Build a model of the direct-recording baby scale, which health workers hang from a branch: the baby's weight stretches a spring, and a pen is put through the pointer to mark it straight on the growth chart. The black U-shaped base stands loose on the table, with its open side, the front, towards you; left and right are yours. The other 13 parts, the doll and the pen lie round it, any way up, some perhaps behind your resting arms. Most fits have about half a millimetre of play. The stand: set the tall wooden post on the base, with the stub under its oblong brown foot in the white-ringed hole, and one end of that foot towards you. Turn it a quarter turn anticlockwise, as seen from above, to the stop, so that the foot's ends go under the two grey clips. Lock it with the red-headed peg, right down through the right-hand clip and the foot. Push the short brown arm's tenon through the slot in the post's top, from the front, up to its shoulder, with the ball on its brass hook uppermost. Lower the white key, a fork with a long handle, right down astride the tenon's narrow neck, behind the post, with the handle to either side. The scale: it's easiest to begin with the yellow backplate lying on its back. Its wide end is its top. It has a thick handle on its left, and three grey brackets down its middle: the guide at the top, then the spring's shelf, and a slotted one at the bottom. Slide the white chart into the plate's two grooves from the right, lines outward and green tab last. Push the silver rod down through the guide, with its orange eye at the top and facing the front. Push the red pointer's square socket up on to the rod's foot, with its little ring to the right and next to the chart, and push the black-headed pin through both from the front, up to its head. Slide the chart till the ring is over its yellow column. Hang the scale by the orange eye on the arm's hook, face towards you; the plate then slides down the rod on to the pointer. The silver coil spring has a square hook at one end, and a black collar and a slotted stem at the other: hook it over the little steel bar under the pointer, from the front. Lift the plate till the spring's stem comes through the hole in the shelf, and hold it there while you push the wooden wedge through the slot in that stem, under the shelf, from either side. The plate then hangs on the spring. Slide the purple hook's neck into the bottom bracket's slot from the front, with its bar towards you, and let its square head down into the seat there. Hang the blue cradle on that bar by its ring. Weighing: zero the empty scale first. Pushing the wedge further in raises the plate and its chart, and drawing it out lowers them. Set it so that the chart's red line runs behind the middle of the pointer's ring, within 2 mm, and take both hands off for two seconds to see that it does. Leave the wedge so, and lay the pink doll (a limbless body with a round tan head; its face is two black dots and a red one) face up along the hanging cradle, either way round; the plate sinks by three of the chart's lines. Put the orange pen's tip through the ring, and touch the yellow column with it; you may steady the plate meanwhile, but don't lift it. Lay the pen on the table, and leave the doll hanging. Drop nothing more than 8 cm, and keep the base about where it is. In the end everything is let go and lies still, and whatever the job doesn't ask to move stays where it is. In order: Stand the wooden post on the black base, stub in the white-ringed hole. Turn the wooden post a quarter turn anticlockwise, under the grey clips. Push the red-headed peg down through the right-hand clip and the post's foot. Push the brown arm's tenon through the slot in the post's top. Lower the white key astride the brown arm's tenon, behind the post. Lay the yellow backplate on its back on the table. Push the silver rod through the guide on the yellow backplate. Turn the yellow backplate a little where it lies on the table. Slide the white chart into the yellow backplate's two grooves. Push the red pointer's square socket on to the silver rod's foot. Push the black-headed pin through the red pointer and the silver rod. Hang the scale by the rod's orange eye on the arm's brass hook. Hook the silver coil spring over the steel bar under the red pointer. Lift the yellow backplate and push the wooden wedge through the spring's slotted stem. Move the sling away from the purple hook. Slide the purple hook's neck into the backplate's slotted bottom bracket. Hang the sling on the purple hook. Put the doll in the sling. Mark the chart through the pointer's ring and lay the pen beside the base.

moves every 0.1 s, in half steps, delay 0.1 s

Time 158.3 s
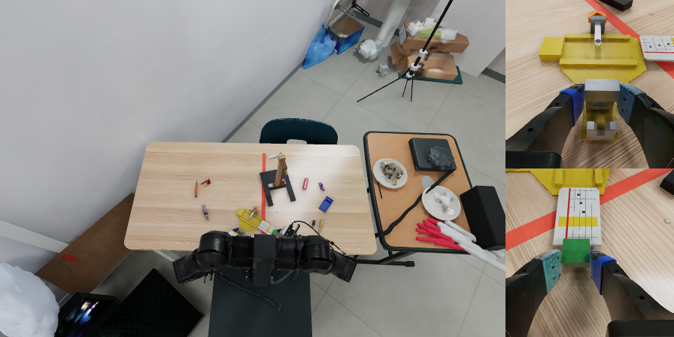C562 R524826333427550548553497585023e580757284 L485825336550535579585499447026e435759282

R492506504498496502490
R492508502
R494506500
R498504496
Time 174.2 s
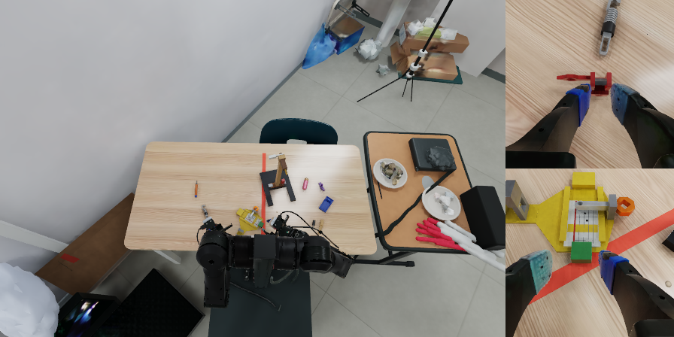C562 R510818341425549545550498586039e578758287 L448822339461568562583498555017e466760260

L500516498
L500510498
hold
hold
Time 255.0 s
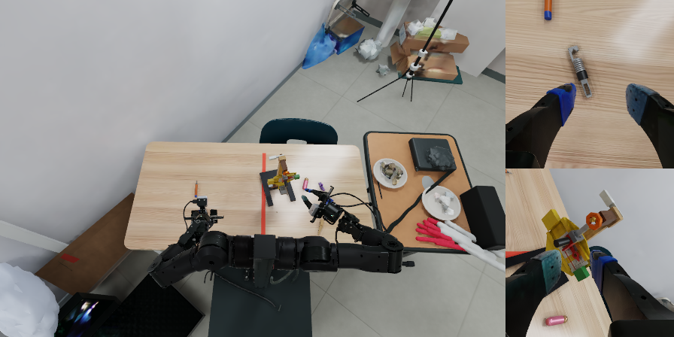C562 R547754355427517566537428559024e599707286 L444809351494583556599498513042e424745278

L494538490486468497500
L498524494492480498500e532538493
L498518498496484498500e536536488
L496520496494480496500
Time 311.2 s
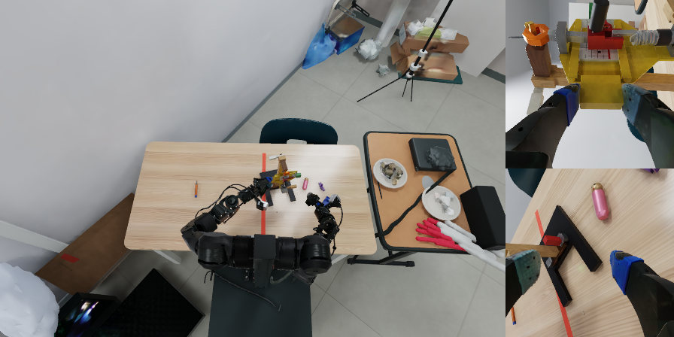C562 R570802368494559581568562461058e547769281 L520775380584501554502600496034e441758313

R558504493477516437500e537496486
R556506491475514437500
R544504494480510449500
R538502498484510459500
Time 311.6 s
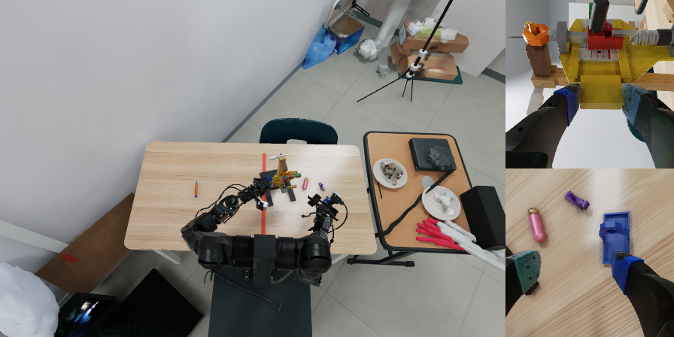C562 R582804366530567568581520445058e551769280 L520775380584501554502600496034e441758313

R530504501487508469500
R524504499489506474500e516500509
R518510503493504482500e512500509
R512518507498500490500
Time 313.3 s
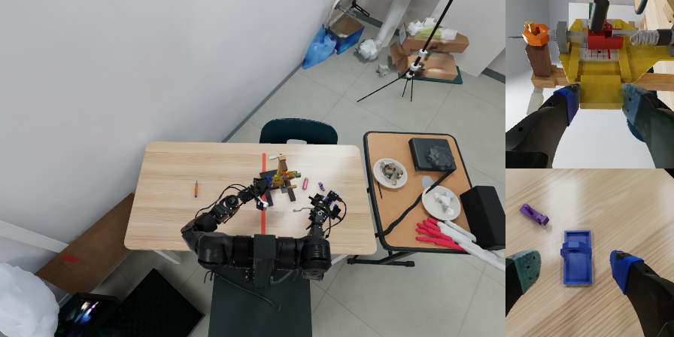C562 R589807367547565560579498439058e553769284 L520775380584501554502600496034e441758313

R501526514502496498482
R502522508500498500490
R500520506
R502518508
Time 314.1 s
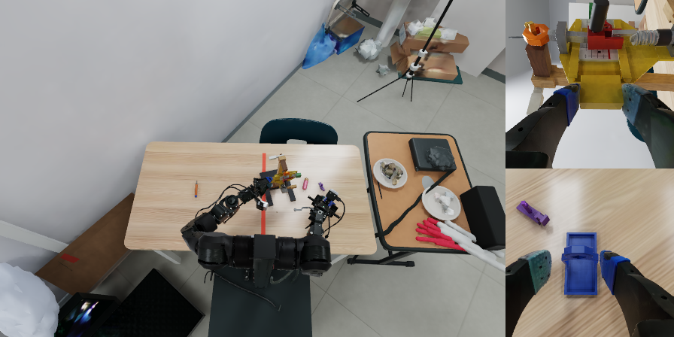C562 R589814370546564562581498441040e553769288 L520775380584501554502600496034e441758313

R504516504
R504516502e510498506
R504514502e512498503
R506506500500500498460
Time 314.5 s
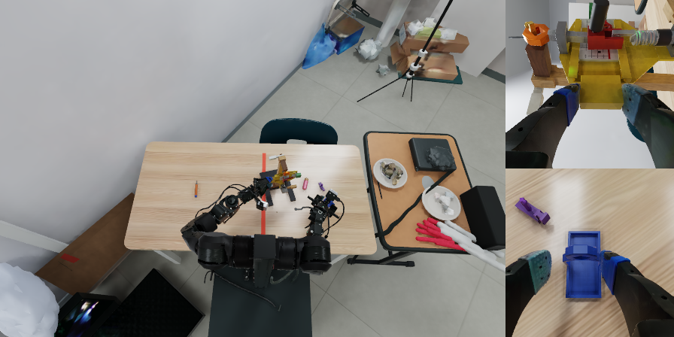C562 R589817371546564562581499441033e553769289 L520775380584501554502600496034e441758313

R504502500500500498460
R502500498500500498475
R502502498500500500475
R502500498500500500475
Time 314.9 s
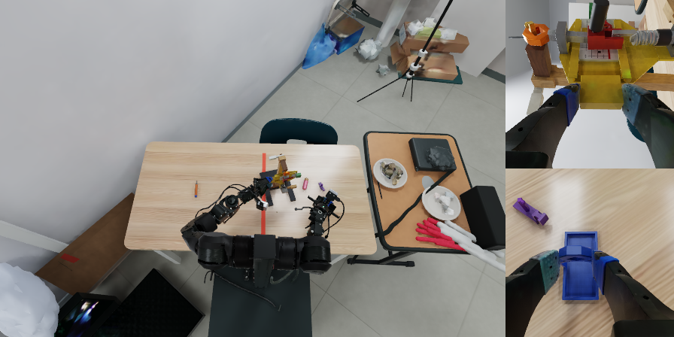C562 R590817371546563562581499441026e555769289 L520775380584501554502600496034e441758313

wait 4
R526476495
R550450492
R572456493
R574480493
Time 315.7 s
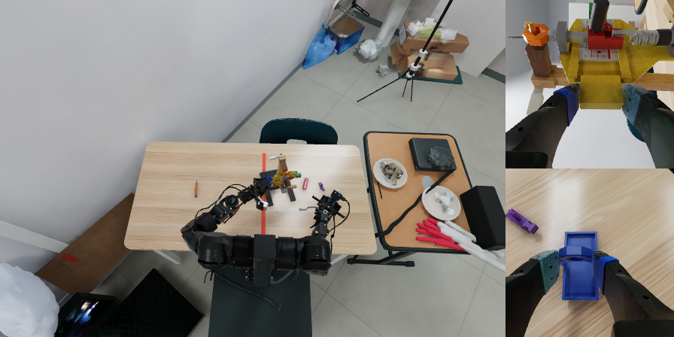C562 R599811370545563563581499442026e560767288 L520775380584501554502600496034e441758313

R575500487
R548500490
R548496494
R550498496
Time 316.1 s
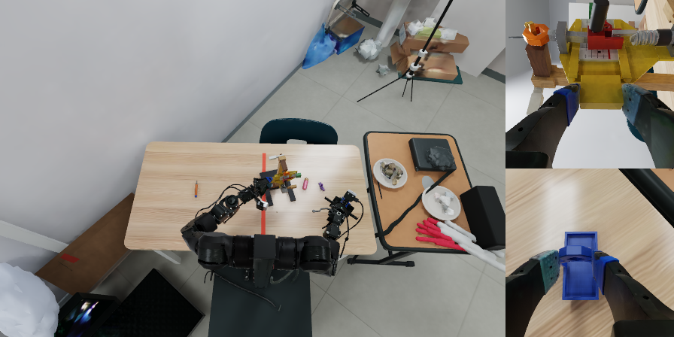C562 R608811368544564563582499443026e565766288 L520775380584501554502600496034e441758313

R560496491
R546498494
R532498497
R518508499
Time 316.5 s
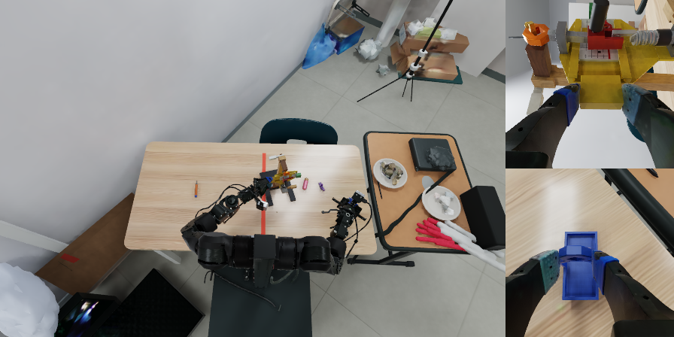C562 R618811366546564562581498442026e568764289 L520775380584501554502600496034e441758313

R506516502
R500520500
R498510500
R498508502
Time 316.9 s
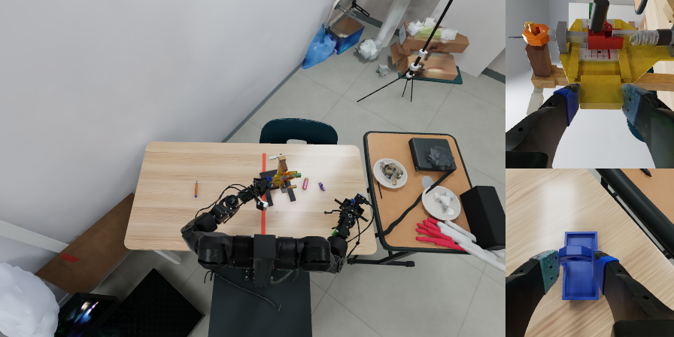C562 R620813366547563562580498441026e569764291 L520775380584501554502600496034e441758313

R496512504
R496516504
R494518504
R496512502
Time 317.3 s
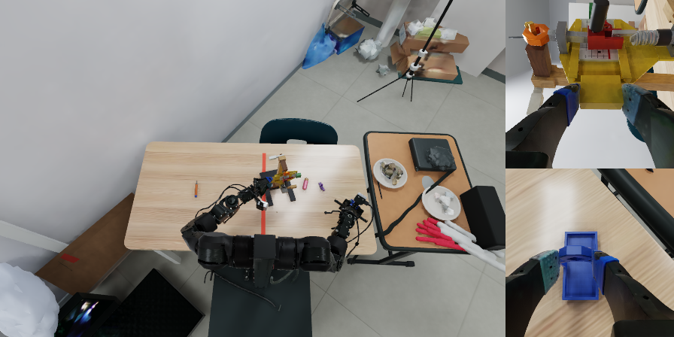C562 R620816366547563562580499440026e569764292 L520775380584501554502600496034e441758313

R494506502
R496500504
R496500504
R496500504
R496500504
R496502502
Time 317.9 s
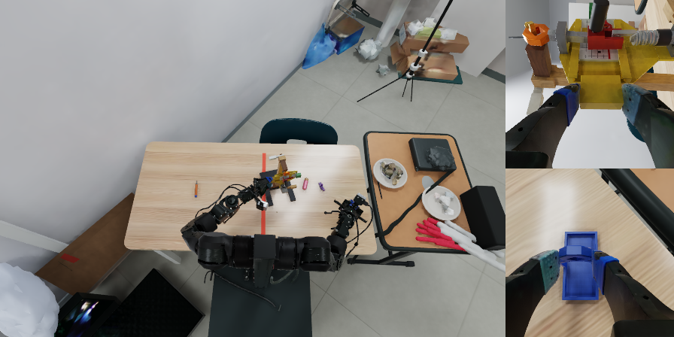C562 R619816366547563562580499441026e568764292 L520775380584501554502600496034e441758313

hold
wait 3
R500500500500500500516
R500500500500500500516
R500500500500500500513
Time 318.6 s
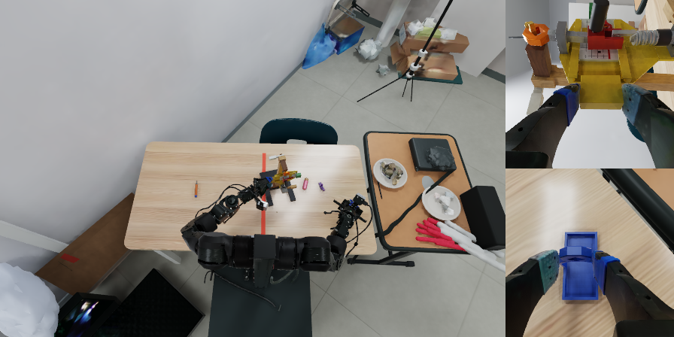C562 R619817366546563562581499441040e568764292 L520775380584501554502600496034e441758313

hold
hold
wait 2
R485466489500498500500
R473432477498496500500
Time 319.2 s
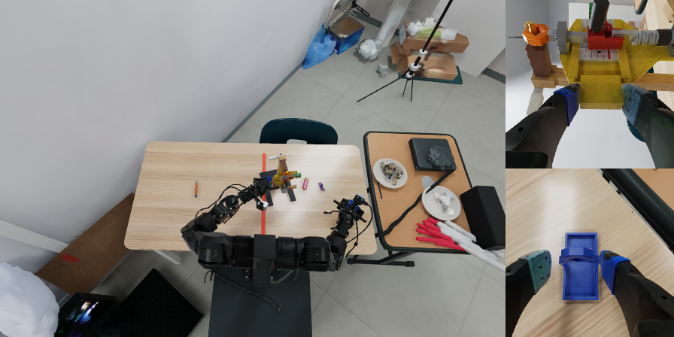C562 R617815366545564562582498442040e568764290 L520775380584501554502600496034e441758313

R451452486498484500509
R438486501498474500509
R456508498496482502505
R452514512494482504500
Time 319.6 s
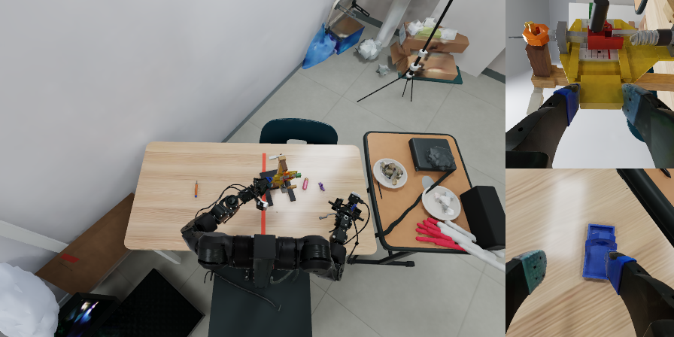C562 R608810364537565566588498452049e568764283 L520775380584501554502600496034e441758313

R445514530494478502500
R451510530496480502500
R462510536496484502500
R462514548494482502500
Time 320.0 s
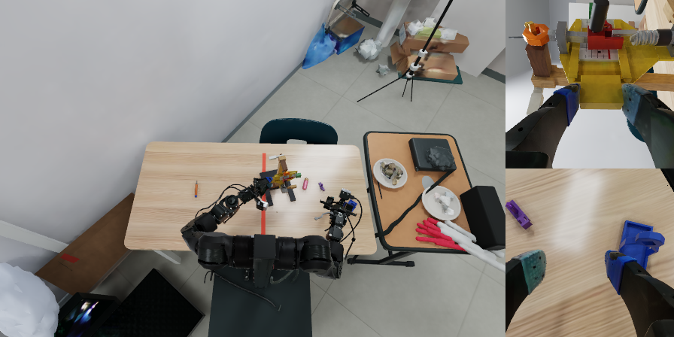C562 R599812370528568568593498465049e567764286 L520775380584501554502600496034e441758313

R462510552496484502500
R468510543496488500500
R474512535496488502500
R475508533496490502500
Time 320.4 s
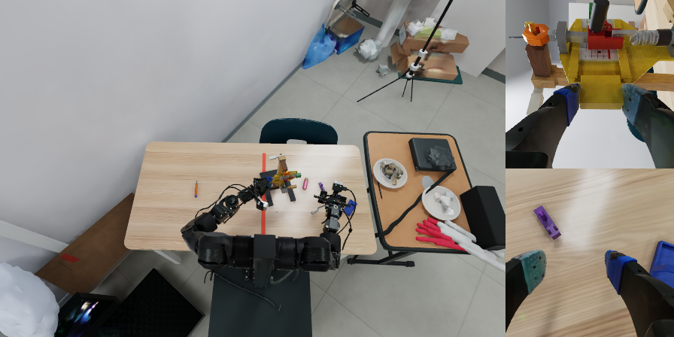C562 R591814381519570569597498476049e567764295 L520775380584501554502600496034e441758313

R485506527496494500500
R485504521498494500500
R491506514498494500500
R494510508
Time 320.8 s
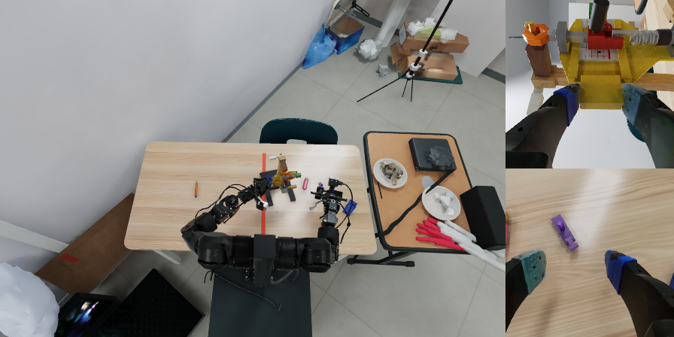C562 R589815385516571569598498480049e566764299 L520775380584501554502600496034e441758313

R500512506
R500516504
R500516504
R500516504
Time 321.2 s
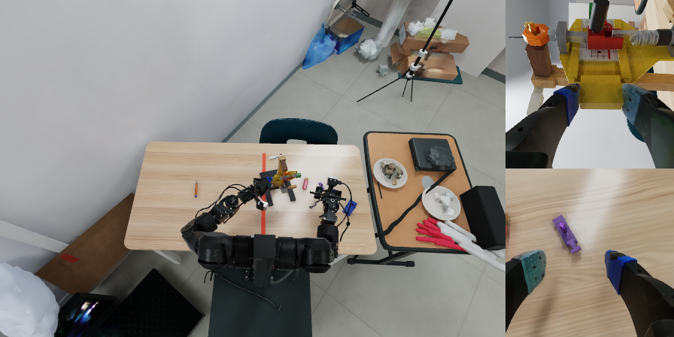C562 R589817386515571569598498480049e566763301 L520775380584501554502600496034e441758313

R502510502
hold
hold
hold
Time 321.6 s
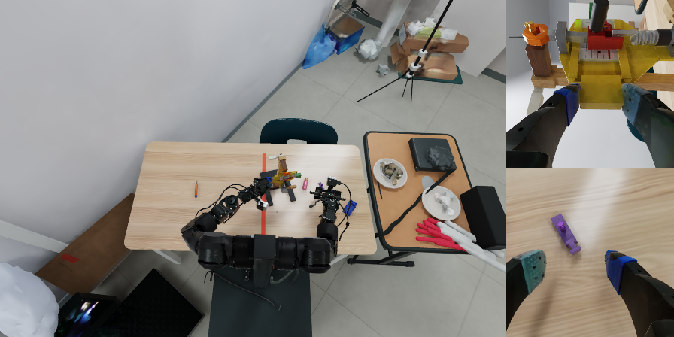C562 R589818386515571569598498480049e566763303 L520775380584501554502600496034e441758313

R498512504500502500491
R494526508500502500491
R492520504498500502495
R496520502
R500518508
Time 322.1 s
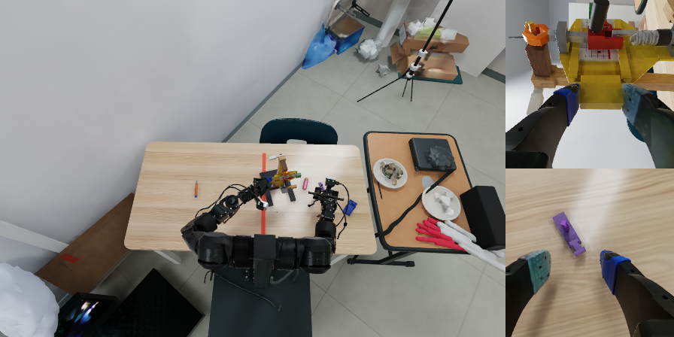C562 R588823388515571569598498480041e564762307 L520775380584501554502600496034e441758313

R498522506
R498514502
R500512500
R502512504
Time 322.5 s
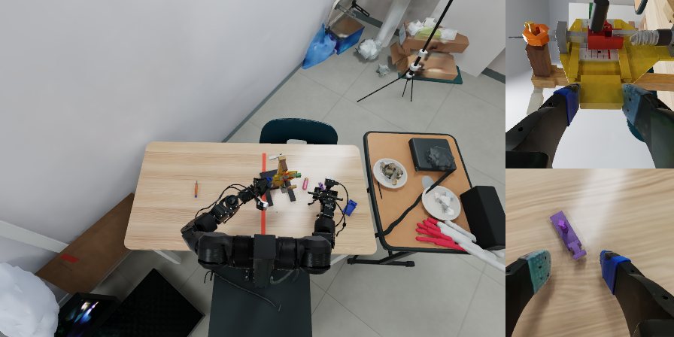C562 R588825389515571569598498480041e564761310 L520775380584501554502600496034e441758313

R500514504
R500516504
R500516502
R500508500500502500460
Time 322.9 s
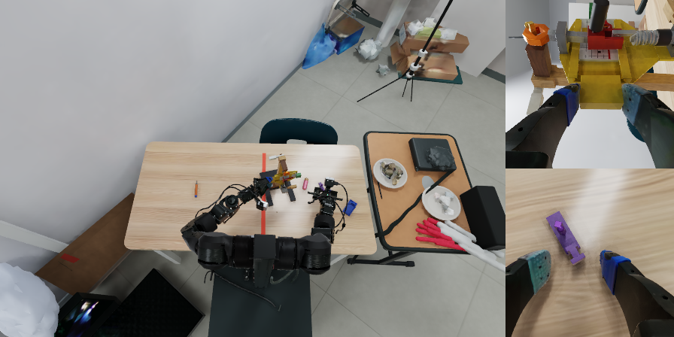C562 R588828390515571569598498480033e563759314 L520775380584501554502600496034e441758313

R500504498500502500460
R498502498500500500475
R500500500500500500489
R500502498500500500490
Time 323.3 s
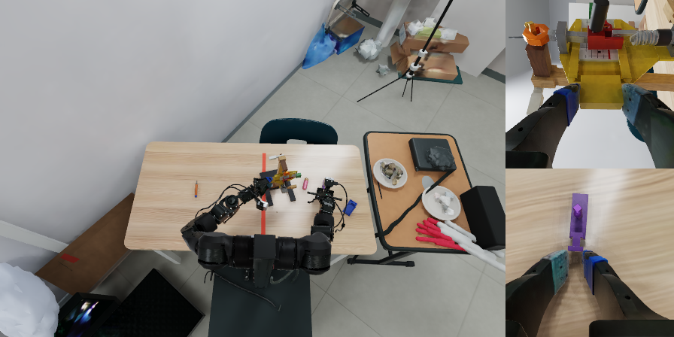C562 R588828390515571569598499480011e563760313 L520775380584501554502600496034e441758313

R500502498500500500490
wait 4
R503490476498502500490
R506480452500504500490
R513476441504506500490
R515476443504506500490
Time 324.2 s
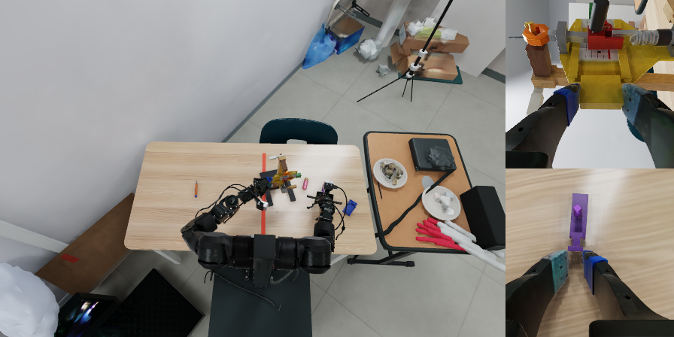C562 R588826380516572568598499478011e564764300 L520775380584501554502600496034e441758313

R513480443502506500490
R513486439502506500490
R513490437502506500490
R513492437502506498490
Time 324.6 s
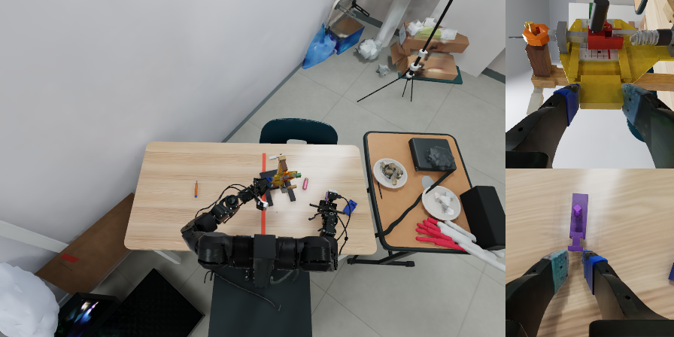C562 R589825369518571568597499476011e565765288 L520775380584501554502600496034e441758313

R515492437500508498490
R515492439502508500490
R513494439502506500490
R513496437502506500490
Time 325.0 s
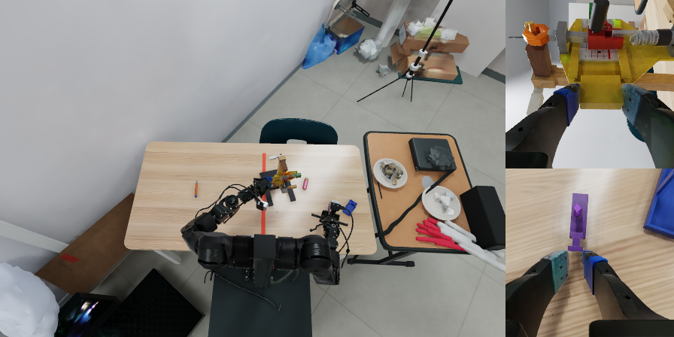C562 R591825354522571567596498471011e565764276 L520775380584501554502600496034e441758313

R510494463
R511496471
R507494472502504500490
R508500462
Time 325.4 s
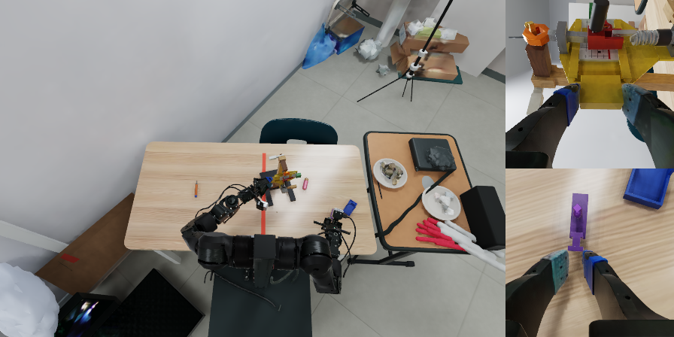C562 R593825347523571566595498469011e564762270 L520775380584501554502600496034e441758313

R505498478
R507500486
R506502490504502500490
R505506486
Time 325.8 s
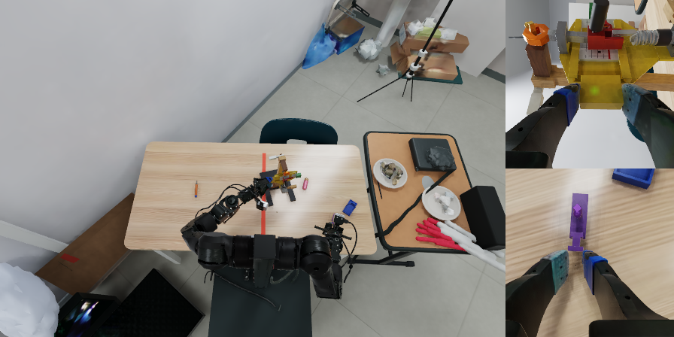C562 R593826343524571567595498468011e564761266 L520775380584501554502600496034e441758313

R503508484
R505508486
R505508488500504500490
R505508488
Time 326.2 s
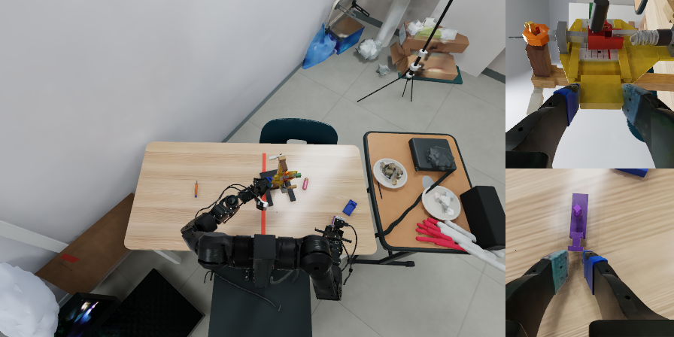C562 R593827341524571567595498468011e563761265 L520775380584501554502600496034e441758313

R506504492
R506500494
R504498498
R504498502
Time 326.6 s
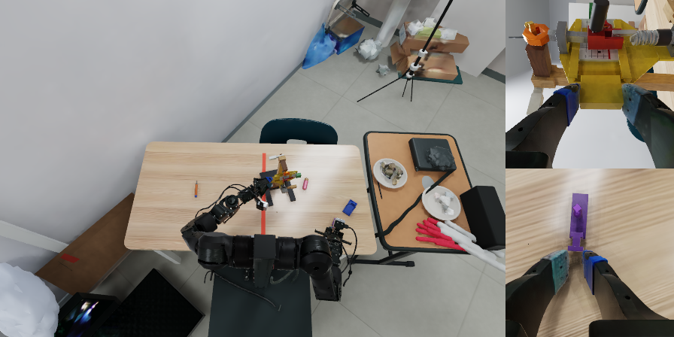C562 R594828339525571566594498467011e563761265 L520775380584501554502600496034e441758313

R504498502
R504496502
R502498500
hold
hold
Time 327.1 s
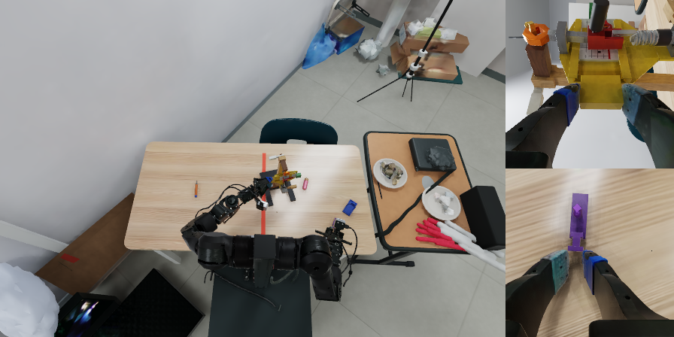C562 R594828339525571566594498466012e563761265 L520775380584501554502600496034e441758313

hold
R500500502500500500516
R500500500500500500516
R500500500500500500512
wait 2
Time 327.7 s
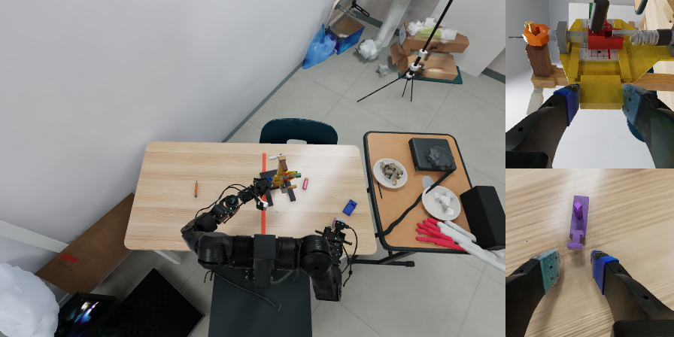C562 R594828339525571566594498466026e563761265 L520775380584501554502600496034e441758313

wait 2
R498488496
R498478492
R495458484500496498500
R495442478498494496500
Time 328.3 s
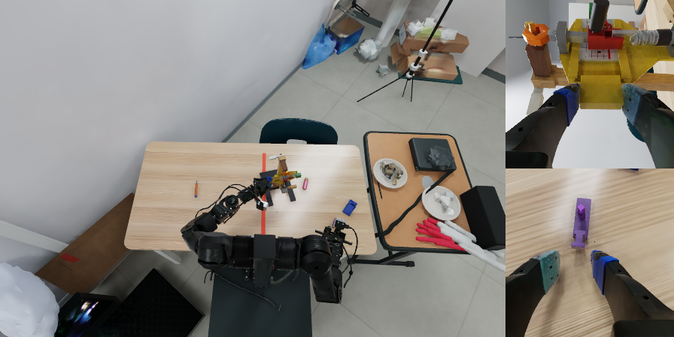C562 R593824338524571566595498468026e564759262 L520775380584501554502600496034e441758313

R497458484493470482520
R502478494489448468520
R504494494484438463511
R498502490484436465500
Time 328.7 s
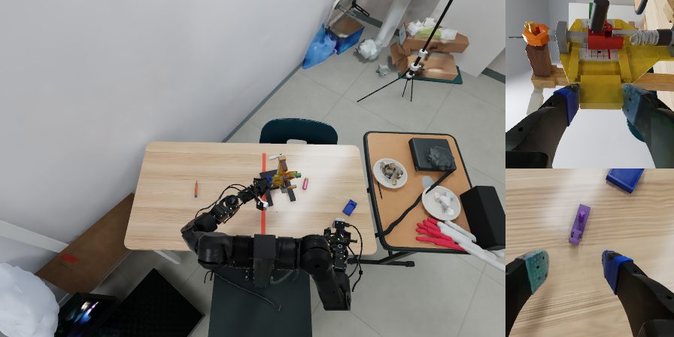C562 R594817336518571568598479497046e570752258 L520775380584501554502600496034e441758313

R500502490482436465500
R499504486482436463500
R502500490484436463500
R501504486480438465500
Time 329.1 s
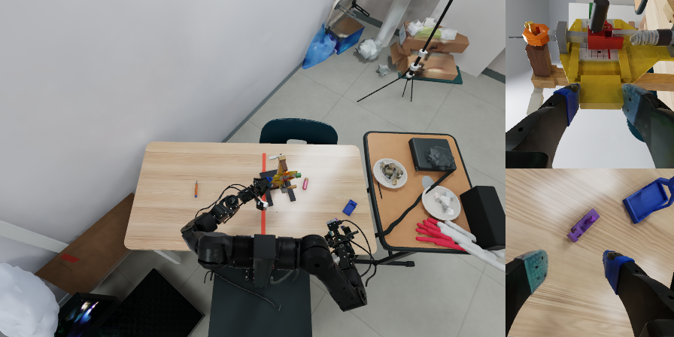C562 R594817335506576565575454547046e581744260 L520775380584501554502600496034e441758313

R501502488482438465500
R499502486482436463500
R502502492482436463500
R500500500482436465500
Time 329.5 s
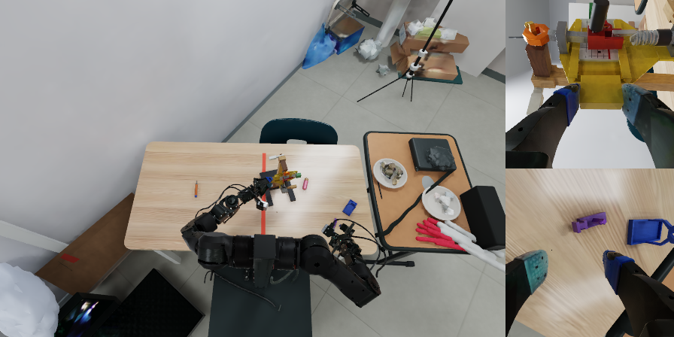C562 R595817333501582557538447576046e588738265 L520775380584501554502600496034e441758313

R501500512482436465500
R503500522484436465500
R505498526484436465500
R507498524482438463500
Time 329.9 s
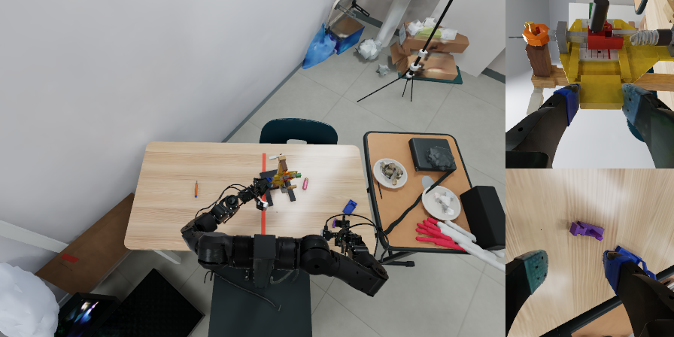C562 R595817337499588547486454587046e594734274 L520775380584501554502600496034e441758313

R505498526484438463500
R505498526484438465500
R507498524484438465500
R509498526484438465500
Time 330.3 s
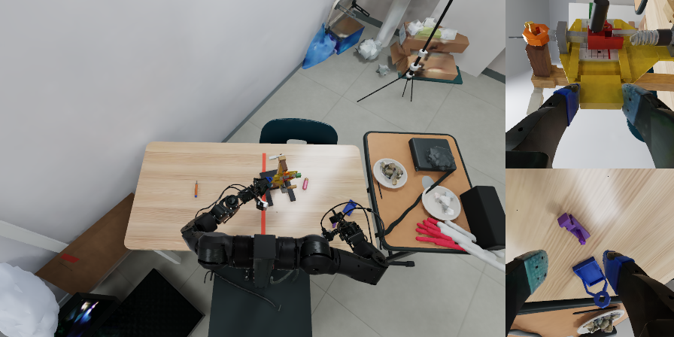C562 R596816342504593537438473573046e596733281 L520775380584501554502600496034e441758313

R507498522485446469500
R507498520489454472500
R505500514491464478500
R502502510491470482500
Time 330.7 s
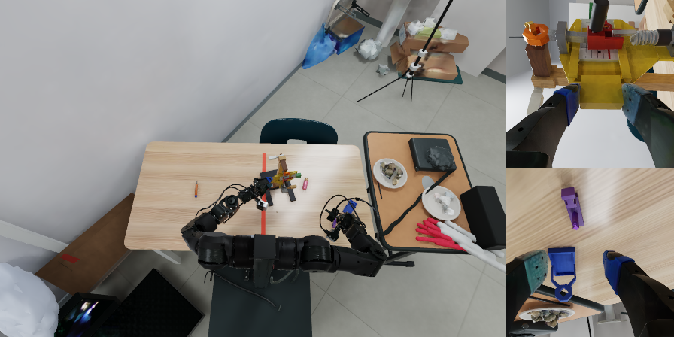C562 R598815346513594532413495549046e596734287 L520775380584501554502600496034e441758313

R500510508493480488500e501496524
R500518506496488494500e499500524
R504520500498494498500
R504516500
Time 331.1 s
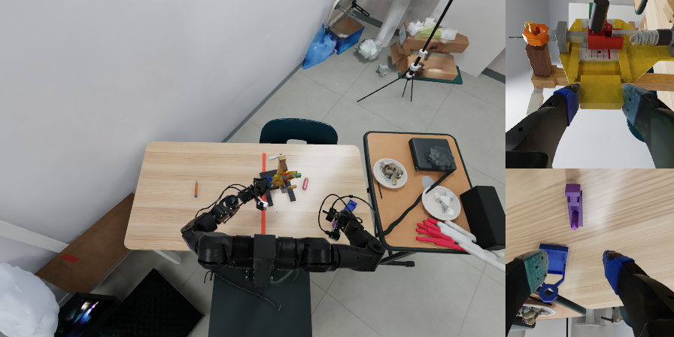C562 R598818348514594530408501540046e596735290 L520775380584501554502600496034e441758313

R502510498
R502504500
hold
hold
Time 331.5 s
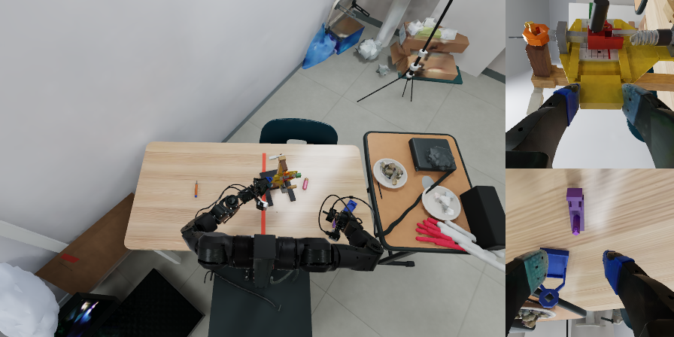C562 R598819348514594530409501540046e595736291 L520775380584501554502600496034e441758313

hold
hold
hold
hold
R502514504500502498482
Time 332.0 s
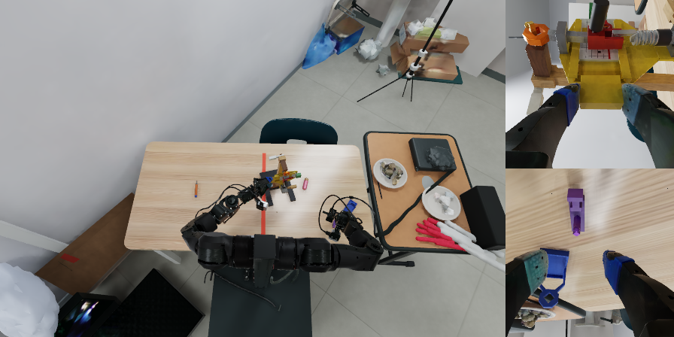C562 R598819347514594530408501540046e595736291 L520775380584501554502600496034e441758313

R506526508500502498482
R504520504498502500490
R506518504
R504520504e497502522
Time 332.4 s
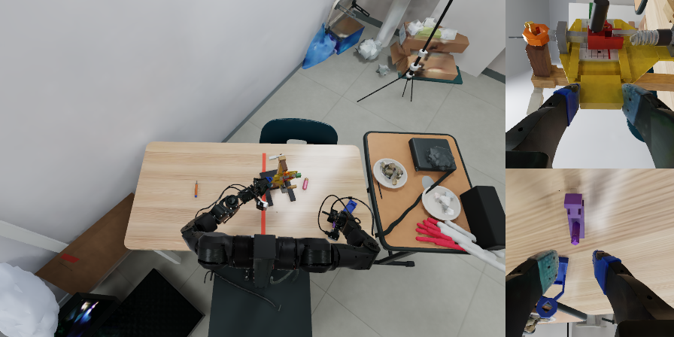C562 R599824349515594530409502541028e594739293 L520775380584501554502600496034e441758313

R502522502e497502522
R504512500
R502510500
R500512502
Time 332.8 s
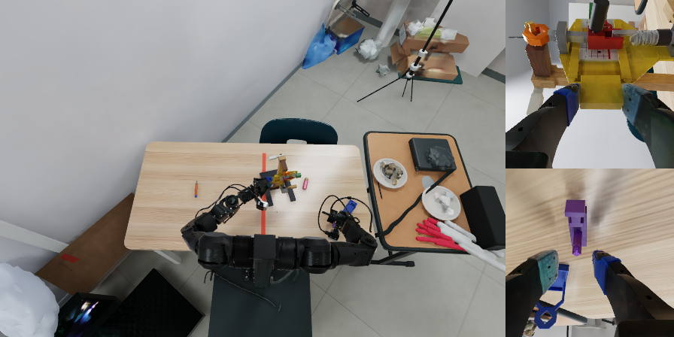C562 R600826349516594529409502541028e593739296 L520775380584501554502600496034e441758313

R500514502
R502516502e497498520
R502514502e497496520
R504506500498500498472
